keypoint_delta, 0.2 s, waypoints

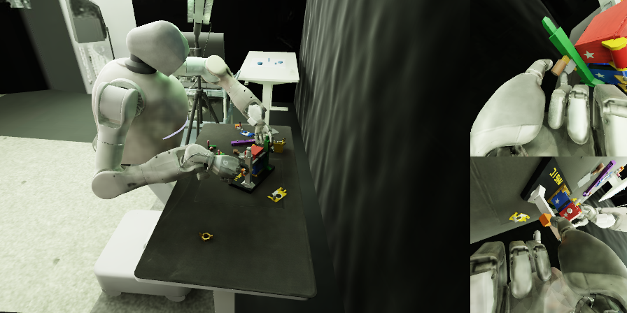R 17 680 959, 40 77 49, -79 2 61, 35, tips -54 -73 197, -51 -116 196, -28 -80 96, -7 -84 89, 10 -90 78. L 175 684 1185, 9 -5 -100, 0 100 -5, 30, tips -44 74 195, -42 112 194, -25 77 97, -6 79 93, 13 85 83. Camera 816, 0 53 85, 100 0 0

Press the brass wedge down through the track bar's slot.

R499500500506498499498499504t500500500i501501500r500500500 L500500502500505500500495500l500500500
